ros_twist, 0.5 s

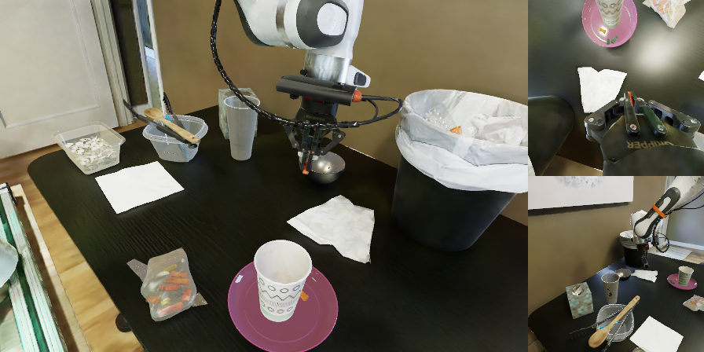R 585 -115 140, -22 -11 -97, -41 91 -1, 8. Camera 119 -489 498, 56 61 -56, 76 -65 5

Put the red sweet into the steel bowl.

twist: {linear: {x: 0.127, y: 0.067, z: -0.002}, angular: {x: 0.16, y: -0.33, z: 0.01}}
gripper: {position: 0.000}
